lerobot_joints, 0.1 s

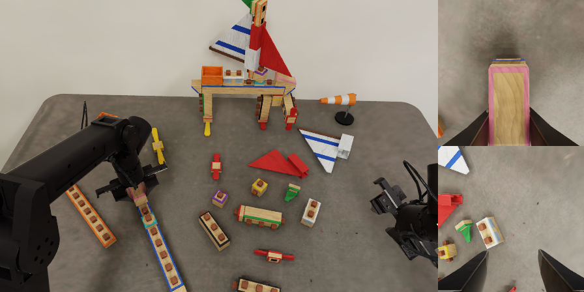R joints -6 63 60 -56 -4 52, 274 -320 182, 48 2 -87, -74 -53 -42, 44. L joints -13 118 95 -65 0 -42, 387 214 57, -1 0 -100, 48 -88 0, 31. Camera 6 11 716, 65 0 -76, 2 -100 1
{"right_j1.pos": -6.2, "right_j2.pos": 63.0, "right_j3.pos": 60.3, "right_j4.pos": -55.8, "right_j5.pos": -4.5, "right_j6.pos": 52.2, "right_grip.pos": 50, "left_j1.pos": -12.8, "left_j2.pos": 118.3, "left_j3.pos": 95.3, "left_j4.pos": -65.4, "left_j5.pos": 0.0, "left_j6.pos": -41.6, "left_grip.pos": 35}

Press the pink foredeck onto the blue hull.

{"right_j1.pos": -6.2, "right_j2.pos": 63.0, "right_j3.pos": 60.3, "right_j4.pos": -55.8, "right_j5.pos": -4.5, "right_j6.pos": 52.2, "right_grip.pos": 51, "left_j1.pos": -13.2, "left_j2.pos": 116.7, "left_j3.pos": 94.1, "left_j4.pos": -64.5, "left_j5.pos": -0.7, "left_j6.pos": -42.5, "left_grip.pos": 0}
